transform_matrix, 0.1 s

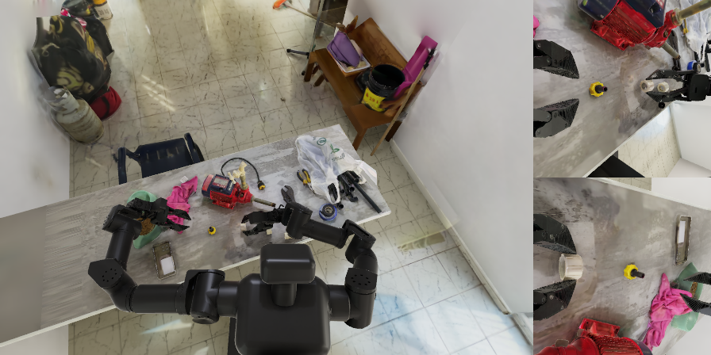R 355 169 40, 0 71 -71, 96 19 19, 38. L 346 420 102, -1 -71 -71, -100 0 0, 32. Camera -86 39 1337, 48 2 -88, 3 -100 -1
right matrix: -0.267 0.964 0.002 0.355 0.681 0.187 0.708 0.169 0.682 0.190 -0.706 0.040; gripper: 0.038
left matrix: -0.002 -1.000 -0.005 0.346 -0.707 0.005 -0.708 0.420 0.708 0.002 -0.707 0.102; gripper: 0.032

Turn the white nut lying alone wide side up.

right matrix: -0.653 0.757 0.019 0.356 0.587 0.490 0.644 0.167 0.478 0.432 -0.765 0.040; gripper: 0.025
left matrix: -0.001 -1.000 -0.006 0.346 -0.707 0.005 -0.707 0.420 0.707 0.004 -0.707 0.102
